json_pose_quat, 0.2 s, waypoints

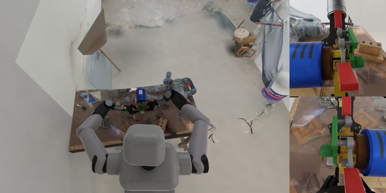R 496 22 89, -6 73 -68, 100 9 0, 21. L 491 96 62, 8 -86 -50, -100 -9 -1, 21. Camera -120 -3 1292, 52 3 -85, 1 -100 -3
{"right": {"position": [0.496, 0.022, 0.089], "rotation": [0.296, -0.617, -0.676, -0.272], "gripper": 0.021}, "left": {"position": [0.491, 0.096, 0.062], "rotation": [0.335, 0.635, -0.588, 0.373], "gripper": 0.021}}

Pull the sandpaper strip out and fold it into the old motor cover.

{"right": {"position": [0.498, 0.014, 0.114], "rotation": [0.298, -0.615, -0.676, -0.276], "gripper": 0.010}, "left": {"position": [0.490, 0.111, 0.043], "rotation": [0.334, 0.639, -0.586, 0.371], "gripper": 0.010}}
